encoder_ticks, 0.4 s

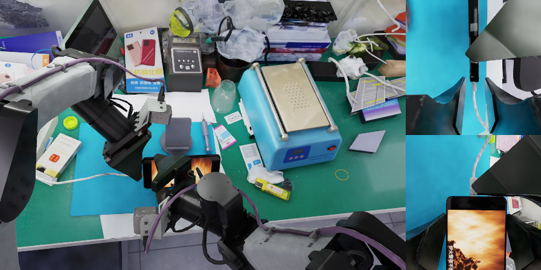R joints 38 80 8 49 -16 -72, 254 -14 67, 53 76 -37, 53 3 84, 78. L joints -19 118 84 -70 49 65, 266 27 71, -39 -67 -64, -85 0 52, 26. Camera -5 3 725, 47 -16 -87, -7 -99 14
2479,2956,2144,2606,1866,1234,78,1834,3387,3005,1255,2605,2786,26

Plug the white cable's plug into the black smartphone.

2478,2940,2149,2603,1854,1229,37,1833,3386,3014,1256,2619,2787,26
